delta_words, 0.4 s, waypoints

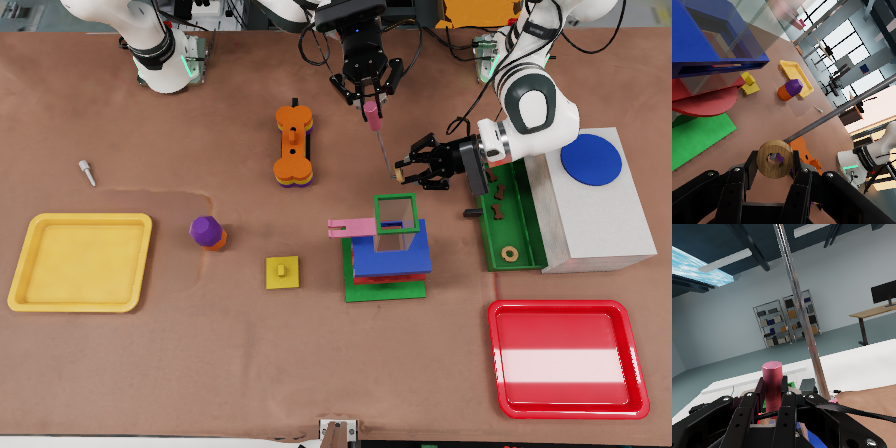R 49 600 436, 10 3 -99, -96 26 -9, 22. L 133 842 444, -92 39 -8, -37 -75 54, 42. Camera 1039, -2 93 35, 100 2 0

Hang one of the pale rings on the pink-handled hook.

R right 1 up 1 away 1 tipaway 0 close 22 L up 1 away 1 tipaway 0 open 1
